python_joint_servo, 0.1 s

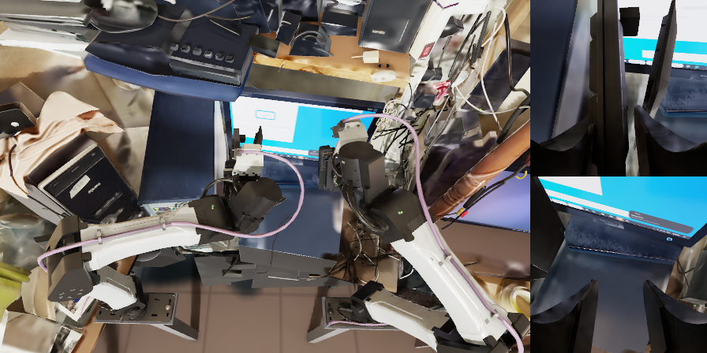R joints 36 59 72 -41 23 11, 277 -182 316, 88 16 -44, 18 -98 1, 40. L joints -66 88 72 -17 -71 -23, 289 37 271, 98 13 -18, 10 -99 -14, 26. Camera -129 -21 911, 53 -1 -85, 2 -100 3
right.servo_j([0.631, 1.032, 1.249, -0.714, 0.408, 0.199])
right.gripper.move(0.040)
left.servo_j([-1.159, 1.537, 1.263, -0.293, -1.240, -0.401])
left.gripper.move(0.026)

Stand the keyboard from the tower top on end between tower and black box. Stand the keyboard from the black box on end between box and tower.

right.gripper.move(0.041)
left.servo_j([-1.166, 1.513, 1.164, -0.146, -1.208, -0.344])
left.gripper.move(0.000)
